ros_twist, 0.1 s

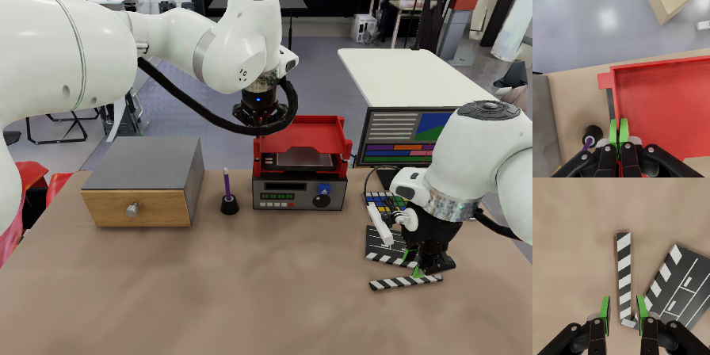R 373 -291 65, 0 0 -100, 99 13 0, 34. L 675 18 201, 35 -2 -94, -4 -100 1, 4. Camera -9 15 598, 78 -1 -62, -1 -100 0

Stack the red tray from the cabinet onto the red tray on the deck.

right_twist: {linear: {x: 0.000, y: 0.000, z: 0.000}, angular: {x: 0.00, y: 0.00, z: 0.00}}
right_gripper: {position: 0.034}
left_twist: {linear: {x: -0.004, y: 0.000, z: -0.028}, angular: {x: 0.00, y: 0.00, z: 0.00}}
left_gripper: {position: 0.000}
